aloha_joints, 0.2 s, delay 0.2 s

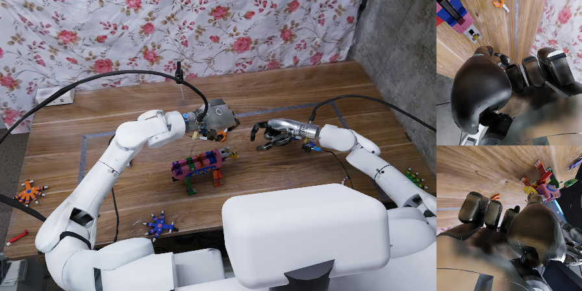R joints -40 -51 -28 -83 5 25 27, 542 -119 131, -19 83 -53, -98 -22 1, 31, tips 0 -151 239, 2 -190 240, 9 -149 145, 31 -152 139, 49 -153 126. L joints 21 44 38 -108 54 -36 -22, 533 -12 215, 31 -18 -93, 52 -79 33, 20, tips -31 156 224, -30 186 222, -17 158 128, 3 162 122, 21 171 111. Camera -174 120 1060, 61 -9 -78, -15 -99 0
[0.360, 0.776, 0.670, -1.889, 0.940, -0.629, -0.381, 0.22, -0.031, 0.156, 0.224, -0.030, 0.186, 0.222, -0.017, 0.158, 0.128, 0.003, 0.162, 0.122, 0.021, 0.171, 0.111, -0.705, -0.887, -0.495, -1.450, 0.089, 0.444, 0.463, 0.32, 0.000, -0.151, 0.239, 0.002, -0.190, 0.240, 0.009, -0.149, 0.145, 0.031, -0.152, 0.139, 0.049, -0.153, 0.126]

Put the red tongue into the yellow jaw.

[0.763, 0.839, 0.243, -1.825, 0.873, -0.517, -0.439, 0.23, -0.031, 0.156, 0.224, -0.030, 0.186, 0.222, -0.017, 0.158, 0.128, 0.003, 0.162, 0.122, 0.021, 0.171, 0.111, -0.705, -0.887, -0.495, -1.450, 0.089, 0.444, 0.463, 0.35, 0.001, -0.151, 0.239, 0.002, -0.189, 0.239, 0.009, -0.149, 0.145, 0.031, -0.152, 0.139, 0.049, -0.153, 0.126]
